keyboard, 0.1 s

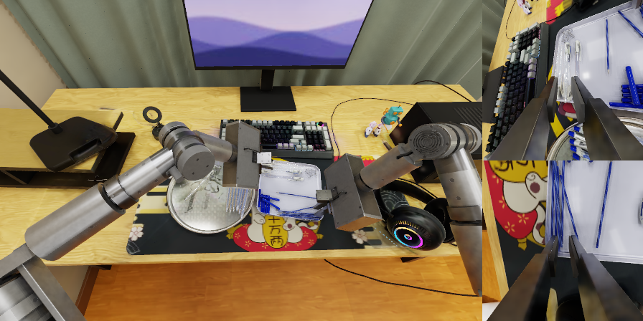R 209 540 225, -30 95 1, 5 0 100, 12. L 79 495 342, 65 70 30, -4 42 -91, 15. Camera 567, 0 81 58, 100 0 0

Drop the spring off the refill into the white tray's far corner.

R> d1 r9 x1 L> a4 r5
